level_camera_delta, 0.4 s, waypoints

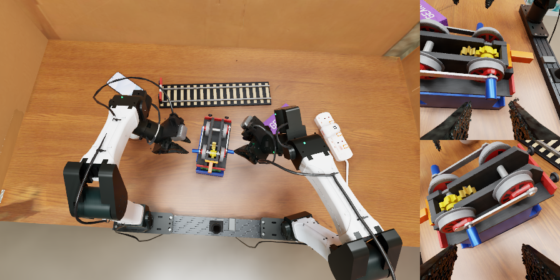R 109 724 219, -67 72 20, 52 26 81, 55. L -74 724 215, 79 57 -22, -14 -17 -97, 32. Camera 901, 1 95 31, 100 -1 0

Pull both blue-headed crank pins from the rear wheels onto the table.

R508499487516462518501 L500500500500500500499
